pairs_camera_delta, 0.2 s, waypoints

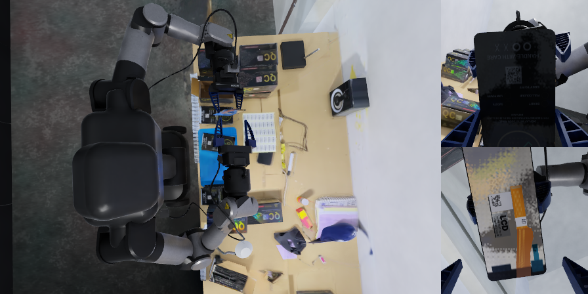R 47 -86 763, -5 -98 19, -89 -4 -45, 96. L 28 -136 815, 10 97 -21, -95 3 -31, 70. Camera 1174, 0 -7 -100

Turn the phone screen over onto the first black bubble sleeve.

R: position x=-2 y=-14 z=+1 rotation rx=+0.5 ry=+5.0 rz=-3.5 grip=+1 | L: position x=-1 y=-12 z=-6 rotation rx=-2.1 ry=-2.7 rz=-1.4 grip=-10
